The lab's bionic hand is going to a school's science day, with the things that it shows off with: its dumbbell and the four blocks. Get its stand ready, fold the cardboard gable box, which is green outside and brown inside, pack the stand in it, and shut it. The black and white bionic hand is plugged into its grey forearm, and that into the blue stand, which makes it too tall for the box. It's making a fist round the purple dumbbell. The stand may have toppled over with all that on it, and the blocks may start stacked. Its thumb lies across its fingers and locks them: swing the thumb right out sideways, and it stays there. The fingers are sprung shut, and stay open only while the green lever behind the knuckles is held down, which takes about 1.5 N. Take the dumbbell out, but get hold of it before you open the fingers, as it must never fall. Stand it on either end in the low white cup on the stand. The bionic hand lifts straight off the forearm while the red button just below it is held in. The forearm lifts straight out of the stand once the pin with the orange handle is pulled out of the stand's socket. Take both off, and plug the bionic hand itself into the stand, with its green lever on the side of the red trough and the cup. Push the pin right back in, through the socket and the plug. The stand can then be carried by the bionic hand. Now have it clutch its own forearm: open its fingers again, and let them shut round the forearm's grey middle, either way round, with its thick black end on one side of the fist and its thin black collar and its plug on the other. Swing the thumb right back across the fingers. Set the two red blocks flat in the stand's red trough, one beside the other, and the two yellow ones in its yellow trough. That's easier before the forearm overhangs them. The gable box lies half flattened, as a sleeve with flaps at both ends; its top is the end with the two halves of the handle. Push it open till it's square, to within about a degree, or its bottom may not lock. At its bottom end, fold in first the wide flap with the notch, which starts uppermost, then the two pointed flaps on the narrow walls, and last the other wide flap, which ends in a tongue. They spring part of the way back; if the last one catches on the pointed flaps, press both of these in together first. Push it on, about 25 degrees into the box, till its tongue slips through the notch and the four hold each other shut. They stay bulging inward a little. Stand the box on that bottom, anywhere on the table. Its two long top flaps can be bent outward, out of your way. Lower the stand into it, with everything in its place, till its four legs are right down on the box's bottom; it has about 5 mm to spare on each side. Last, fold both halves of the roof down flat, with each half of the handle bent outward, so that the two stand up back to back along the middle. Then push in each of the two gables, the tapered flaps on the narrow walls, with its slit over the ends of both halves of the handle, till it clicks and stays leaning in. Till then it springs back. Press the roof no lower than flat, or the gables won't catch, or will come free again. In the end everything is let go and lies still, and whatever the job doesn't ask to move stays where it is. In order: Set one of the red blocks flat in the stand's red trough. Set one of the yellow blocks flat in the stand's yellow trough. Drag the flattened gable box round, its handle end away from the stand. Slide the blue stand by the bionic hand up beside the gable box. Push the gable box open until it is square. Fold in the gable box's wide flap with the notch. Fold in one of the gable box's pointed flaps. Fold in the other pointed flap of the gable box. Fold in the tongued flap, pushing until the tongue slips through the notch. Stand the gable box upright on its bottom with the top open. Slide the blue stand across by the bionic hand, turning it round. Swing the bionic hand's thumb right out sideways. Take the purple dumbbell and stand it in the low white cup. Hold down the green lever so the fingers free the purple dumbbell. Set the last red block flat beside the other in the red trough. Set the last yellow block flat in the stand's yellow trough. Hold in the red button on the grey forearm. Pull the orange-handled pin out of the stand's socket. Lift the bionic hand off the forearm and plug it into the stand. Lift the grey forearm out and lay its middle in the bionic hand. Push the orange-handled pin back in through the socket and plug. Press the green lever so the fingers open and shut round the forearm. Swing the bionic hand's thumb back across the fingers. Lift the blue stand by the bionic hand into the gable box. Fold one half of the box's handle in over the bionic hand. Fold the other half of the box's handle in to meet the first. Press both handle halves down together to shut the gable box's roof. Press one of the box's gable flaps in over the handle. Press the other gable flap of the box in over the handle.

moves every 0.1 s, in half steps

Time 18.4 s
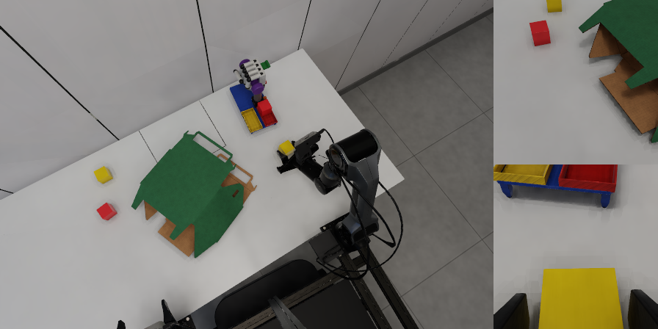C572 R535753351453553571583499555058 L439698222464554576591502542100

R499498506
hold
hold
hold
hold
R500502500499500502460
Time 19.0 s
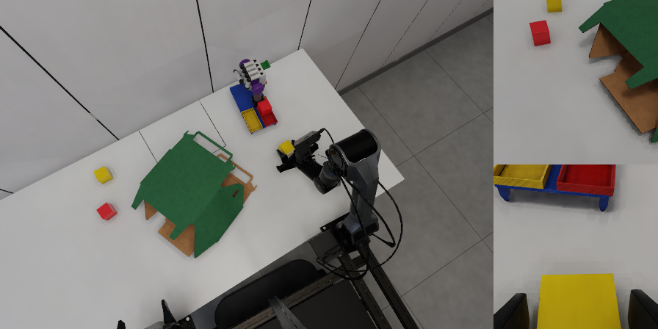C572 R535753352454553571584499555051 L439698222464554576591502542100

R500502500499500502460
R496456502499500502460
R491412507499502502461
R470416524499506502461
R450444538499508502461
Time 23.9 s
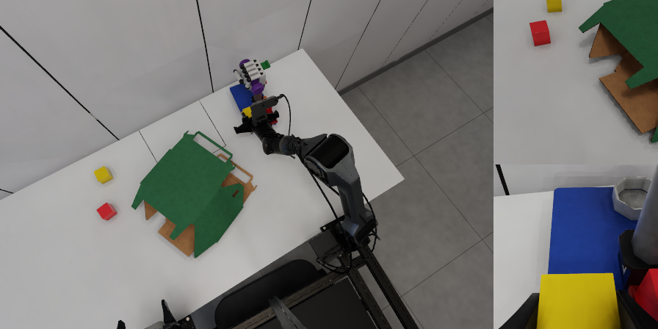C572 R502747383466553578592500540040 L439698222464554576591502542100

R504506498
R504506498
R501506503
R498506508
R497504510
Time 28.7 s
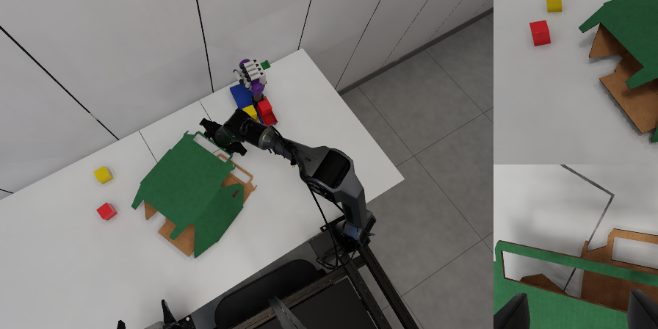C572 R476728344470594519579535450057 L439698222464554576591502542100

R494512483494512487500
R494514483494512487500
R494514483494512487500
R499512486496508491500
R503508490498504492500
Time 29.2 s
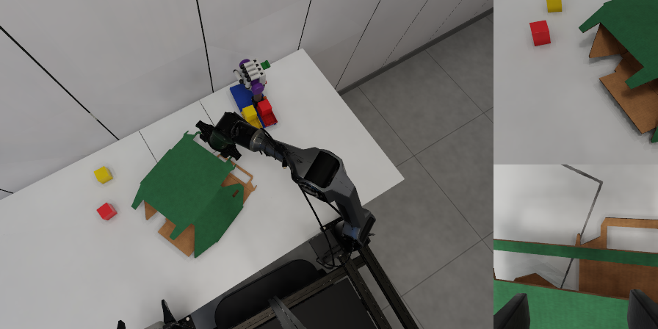C572 R474729342476596517577529443057 L439698222464554576591502542100

R506504494
R505504496
R505504496
R505506496
R503504495
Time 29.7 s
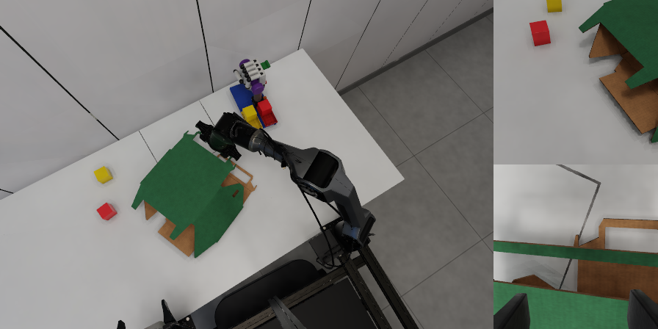C572 R474729342478596517577528443057 L439698222464554576591502542100

R502502497
hold
hold
hold
R501516498497500498500
R501532498496500495500
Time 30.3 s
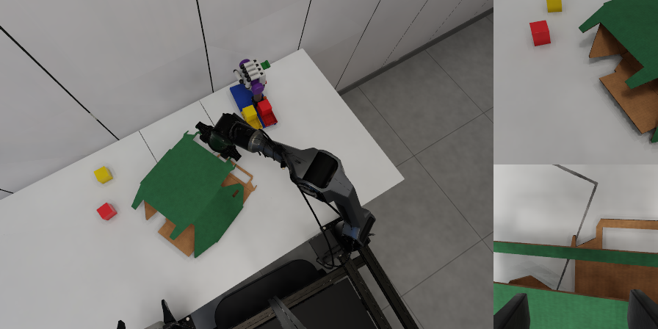C572 R475731341479596517577527443057 L439698222464554576591502542100

R500542500493498491500
R497544501493498491500
R496538502493500491500
R495534501492500493500
R495530501492500493500
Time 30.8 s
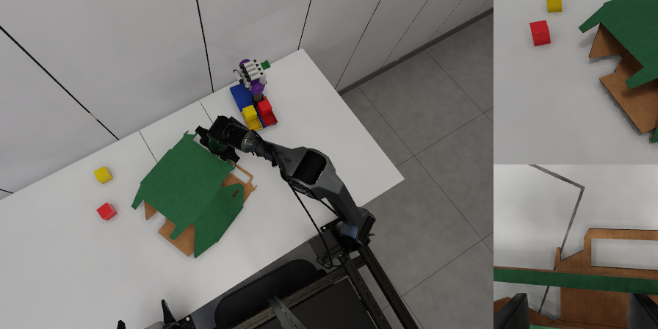C572 R474739342486598513579519442057 L439698222464554576591502542100

R496530502492500493500
R497518501493500496500
R497508501
hold
hold
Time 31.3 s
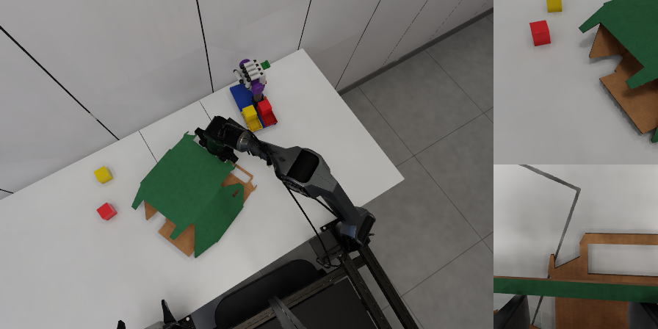C572 R474743342489599511580515441057 L439698222464554576591502542100

hold
hold
R507500509501484498500
R516500521506468494500
R519500530511458490500
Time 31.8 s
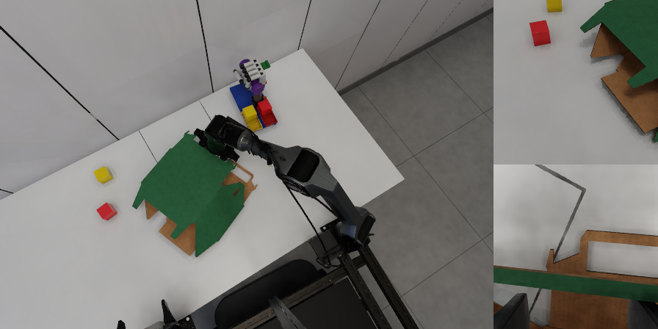C572 R474743342489599510584515448057 L439698222464554576591502542100

R518500532513456487500
R515500530515454486500
R512500526519454483500
R504500521519454483508
R497500517521454484508
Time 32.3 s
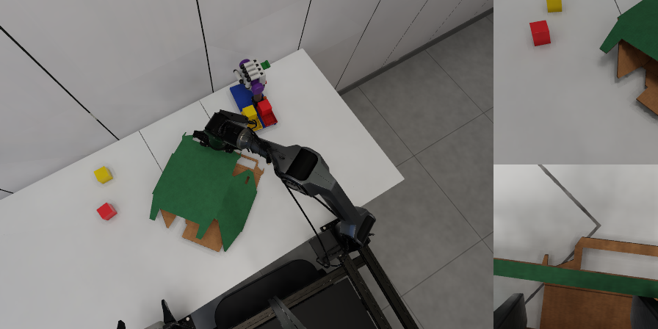C572 R476742347493598516597511479063 L439698222464554576591502542100

R490500508517456487510
R486500501513460489506
R483498497512462491500
R489498498509474493500
R496500500508486495500
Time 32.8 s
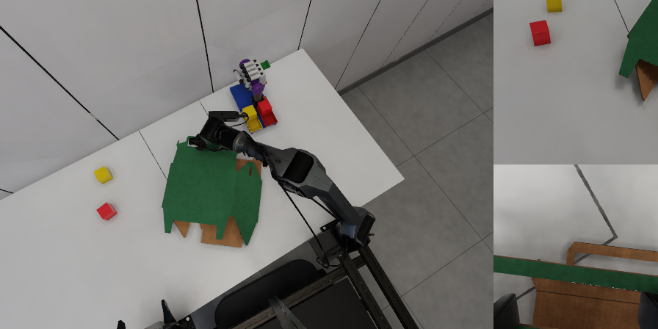C572 R473742347493598521600506502070 L439698222464554576591502542100

R499500502504494498500
hold
hold
hold
hold
hold
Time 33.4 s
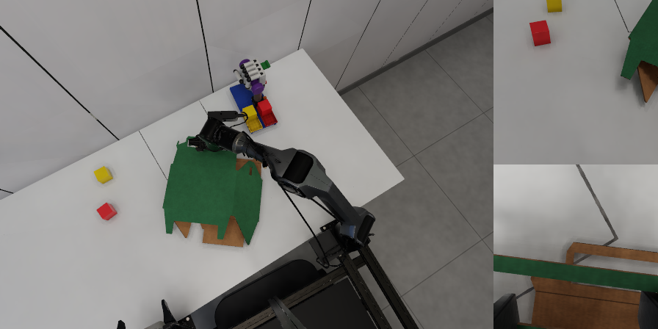C572 R473742347494597522600506504070 L439698222464554576591502542100

hold
hold
hold
hold
R487504495504484498511
R473506486508468495511
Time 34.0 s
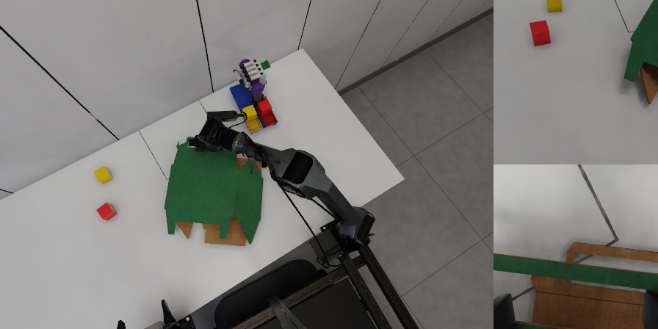C572 R472743347494597523600504508078 L439698222464554576591502542100

R460506477509456493516
R453502470509454496511
R451500464506452497512
R453496461505452499507
R454496456504454500500
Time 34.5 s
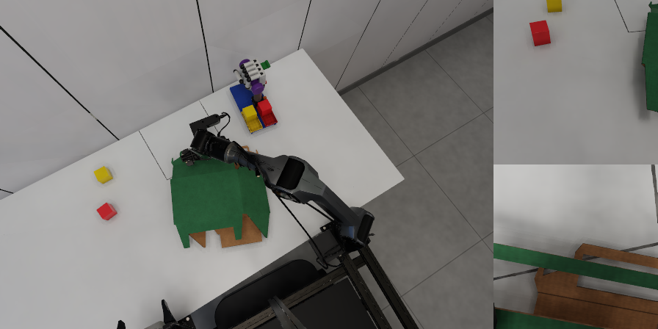C572 R465744340491597525591498541097 L439698222464554576591502542100

R457496451501454503500
R455496446500454504500
R457496442499454506500
R459496436497454505500
R460494430497454505500
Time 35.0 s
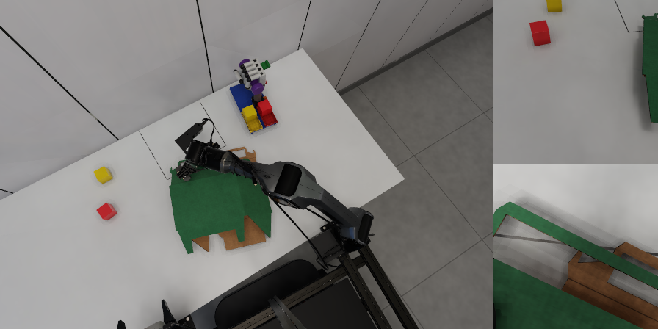C572 R458745331485596522573496568097 L439698222464554576591502542100

R462490426497454505500
R463490425497454505500
R464488423497454505500
R467488422497454505500
R468488421497454505500
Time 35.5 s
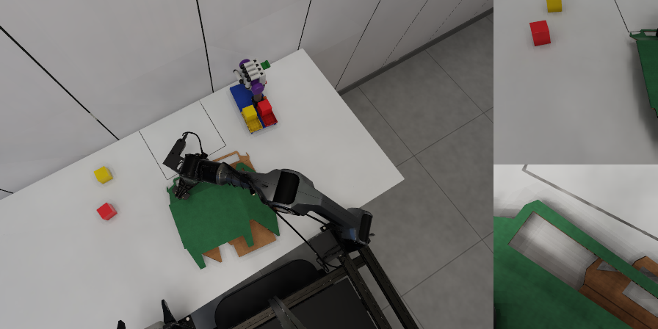C572 R452745317480597515546496589097 L439698222464554576591502542100

R471488420497454505500
R473488419496454507500
R474488417496454507500
R479488418496456507500
R481486419497456505500
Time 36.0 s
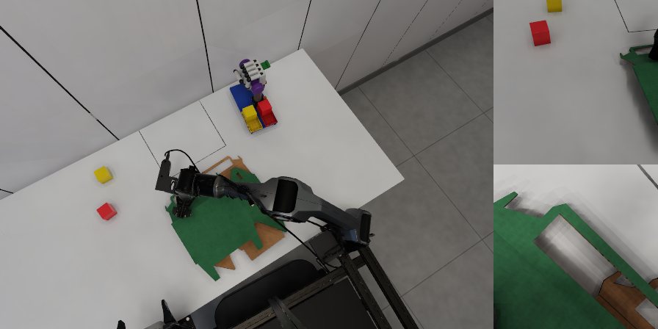C572 R449746302476597507514496599097 L439698222464554576591502542100

R485486442496470507500
R488486449496474507500
R491486453494476506500
R489486452495476504500
R491486460495482504500
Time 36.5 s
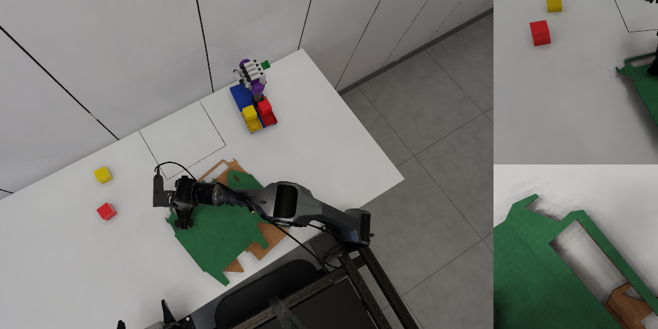C572 R448745293475597502493497600097 L439698222464554576591502542100

R494486464495486504500
R496488467495488504500
R498488468495488504500
R498488468495488504500
R495488469495488504500
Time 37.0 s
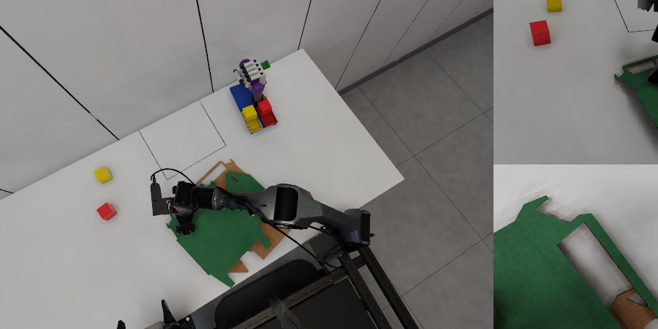C572 R448745289475597499483497598097 L439698222464554576591502542100

R495488469495488504500
R496488472495490504500
R497488477495494504500
R496488484494500503500
R495488488494502503500
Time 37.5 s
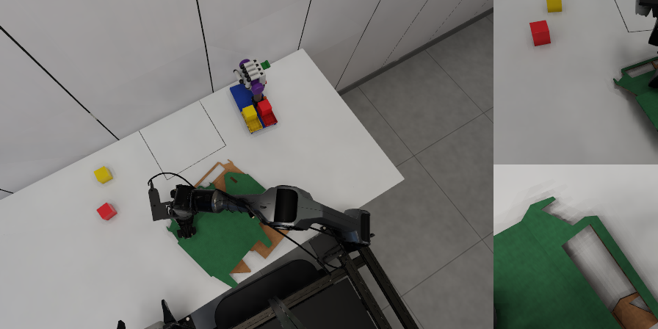C572 R448745286475597497476497597097 L439698222464554576591502542100

R495488488495502504500
R497488489495502504500
R496488491
R496490495
R496494500
